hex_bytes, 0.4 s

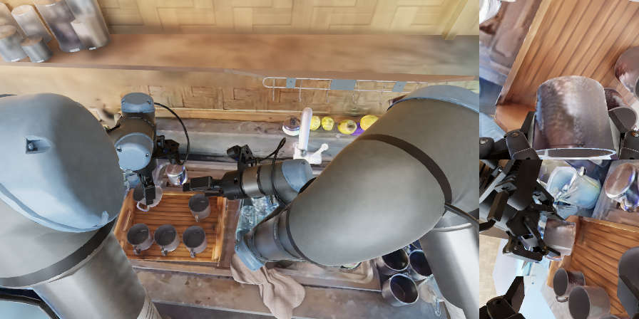R -158 684 382, -88 46 15, 48 84 26, 87. L -318 749 411, -18 95 -27, 45 -17 -88, 67. Camera 870, -4 82 58, 100 5 0

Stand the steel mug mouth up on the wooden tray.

7B48187BA8008008000007C77B58BB8704B566D967
